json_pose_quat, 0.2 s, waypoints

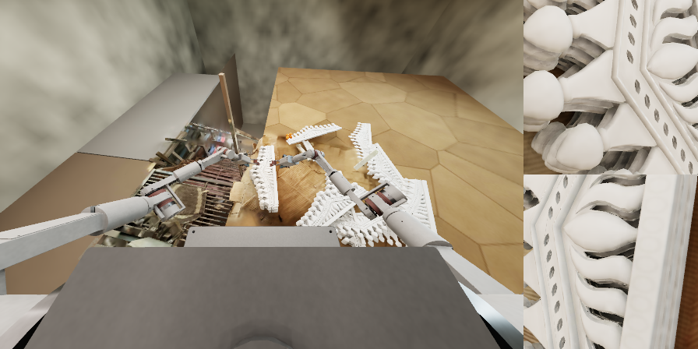R 758 -93 160, 38 48 -79, 17 -87 -45, 77. L 771 56 159, 35 -51 -79, -23 -86 45, 78. Base. Camera 114 -1 955, 59 0 -81, 0 -100 0
{"right": {"position": [0.758, -0.093, 0.160], "rotation": [0.248, -0.945, -0.036, -0.212], "gripper": 0.077}, "left": {"position": [0.771, 0.056, 0.159], "rotation": [0.253, 0.943, -0.068, 0.205], "gripper": 0.078}, "base": [0.000, 0.000, 0.000]}

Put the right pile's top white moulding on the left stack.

{"right": {"gripper": 0.076}, "base": [-0.003, -0.008, -0.018]}
